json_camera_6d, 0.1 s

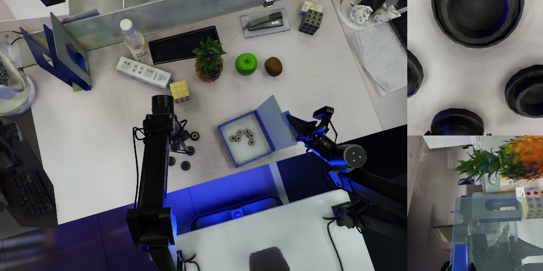R 248 -49 722, -76 -65 3, -11 19 98, 8. L -85 -16 871, 14 5 99, -57 -82 12, 31. Camera 882, 1 -13 -99
{"right": {"position": [0.248, -0.049, 0.722], "rotation": [0.636, -0.741, 0.216, -0.115, 0.186, 0.976], "gripper": 0.008}, "left": {"position": [-0.085, -0.016, 0.871], "rotation": [-0.813, 0.576, 0.084, -0.566, -0.816, 0.122], "gripper": 0.031}}

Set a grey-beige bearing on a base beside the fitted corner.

{"right": {"position": [0.247, -0.048, 0.724], "rotation": [0.631, -0.743, 0.223, -0.112, 0.197, 0.974], "gripper": 0.000}, "left": {"position": [-0.082, -0.017, 0.858], "rotation": [-0.809, 0.582, 0.082, -0.572, -0.811, 0.121], "gripper": 0.031}}
